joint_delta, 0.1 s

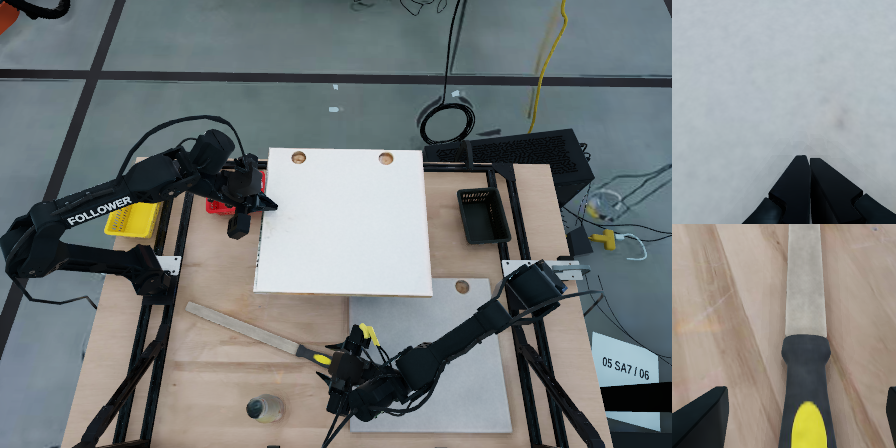R joints 32 124 81 -3 42 32, -182 37 79, 29 78 -56, 95 -31 5, 53. L joints 34 67 56 -36 24 22, 120 159 234, 1 -75 -66, -100 -2 1, 0. Camera -274 12 1025, 41 1 -91, 2 -100 0

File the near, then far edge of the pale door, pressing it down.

R497511503509494504499 L498496488513499499500
